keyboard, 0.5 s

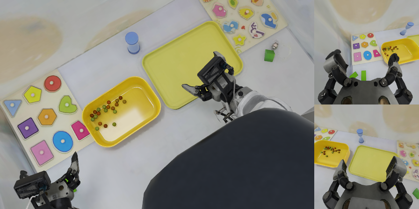R 113 859 266, -65 39 65, 70 -3 71, 120. L -274 828 9, -35 36 86, 93 2 37, 120. Camera 1025, 0 98 19, 100 0 0

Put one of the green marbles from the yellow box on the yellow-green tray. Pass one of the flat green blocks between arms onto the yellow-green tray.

R> a44 f17 s24 k4 q8 l9 x3 L> a9 f19 s14 k11 e7 j2 x4
